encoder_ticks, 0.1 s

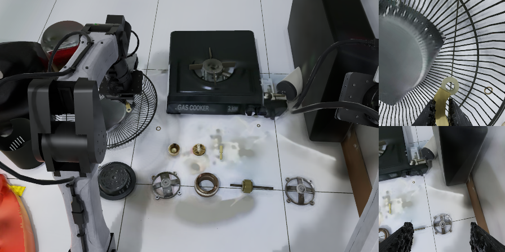R joints -21 71 107 -85 -8 -10, 252 -245 376, 66 -9 -75, -14 -99 0, 52. L joints 5 116 98 -63 1 -3, 423 212 92, 15 0 -99, 11 -99 2, 14. Camera -96 -17 779, 55 7 -83, 12 -99 0
1807,2861,3267,1086,1951,1934,52,2099,3370,3165,1330,2060,2018,14

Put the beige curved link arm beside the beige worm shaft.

1807,2861,3267,1086,1951,1934,52,2029,3302,3159,1288,2035,1936,0
